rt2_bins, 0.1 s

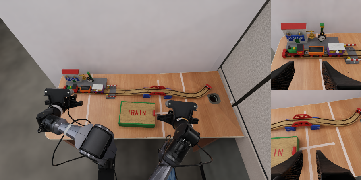R 156 -170 224, 68 -6 -73, -11 -99 -2, 21. L 263 331 194, 80 -4 -60, -5 -100 0, 44. Camera -130 13 921, 50 -1 -86, -2 -100 0

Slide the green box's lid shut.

1 128 128 128 128 128 128 200 128 128 128 128 128 128 139
